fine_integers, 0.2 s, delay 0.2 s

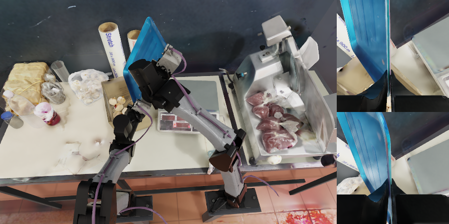R 416 60 388, 95 -22 -24, -31 -84 -45, 2. L 393 150 234, 94 -35 5, -29 -84 -45, 2. Camera -133 50 939, 54 -3 -84, -7 -100 -1
41590,5986,38762,-22114,8141,-18375,225,39255,15024,23359,-19303,8453,-22186,233

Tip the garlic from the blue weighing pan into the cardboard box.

41656,5995,38206,-22519,7914,-18530,0,39198,14608,22160,-19902,8590,-22169,0
